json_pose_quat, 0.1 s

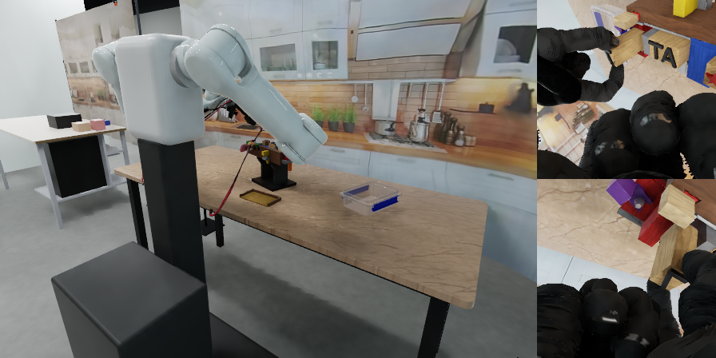R 463 -86 231, 11 26 -96, -95 31 -3, 23, tips -7 -131 193, -10 -167 191, 6 -121 124, 17 -127 123, 27 -118 106. L 448 -17 299, -28 -91 -31, 94 -19 -29, 68, tips -28 101 198, -27 180 202, 3 115 136, 20 117 137, 34 114 113. Camera -528 -766 485, 75 57 -34, 60 -80 0
{"right": {"position": [0.463, -0.086, 0.231], "rotation": [0.125, -0.583, 0.799, 0.074], "gripper": 0.023, "thumb": [-0.007, -0.131, 0.193], "index": [-0.010, -0.167, 0.191], "middle": [0.006, -0.121, 0.124], "ring": [0.017, -0.127, 0.123], "little": [0.027, -0.118, 0.106]}, "left": {"position": [0.448, -0.017, 0.299], "rotation": [0.270, 0.569, 0.576, -0.520], "gripper": 0.068, "thumb": [-0.028, 0.101, 0.198], "index": [-0.027, 0.180, 0.202], "middle": [0.003, 0.115, 0.136], "ring": [0.020, 0.117, 0.137], "little": [0.034, 0.114, 0.113]}}

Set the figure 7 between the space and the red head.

{"right": {"position": [0.462, -0.083, 0.228], "rotation": [0.122, -0.583, 0.800, 0.074], "gripper": 0.000, "middle": [0.006, -0.121, 0.123]}, "left": {"position": [0.449, -0.017, 0.299], "rotation": [0.270, 0.570, 0.576, -0.520], "gripper": 0.070, "thumb": [-0.027, 0.101, 0.198], "little": [0.033, 0.114, 0.113]}}
